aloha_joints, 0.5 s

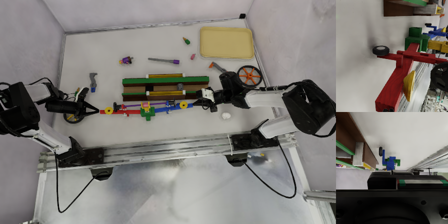R joints 31 83 23 15 -48 -39, 188 -143 82, 2 88 -47, -100 1 -3, 0. L joints 17 101 44 -63 55 35, 203 320 76, -3 -86 -50, -2 -50 86, 0. Camera -145 5 885, 36 -2 -93, -9 -100 -2
[0.299, 1.759, 0.774, -1.108, 0.958, 0.613, 0.00, 0.538, 1.440, 0.398, 0.260, -0.839, -0.677, 0.00]

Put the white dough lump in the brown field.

[0.341, 1.782, 0.779, -1.148, 0.935, 0.679, 0.00, 0.488, 1.410, 0.366, 0.187, -0.848, -0.717, 0.00]
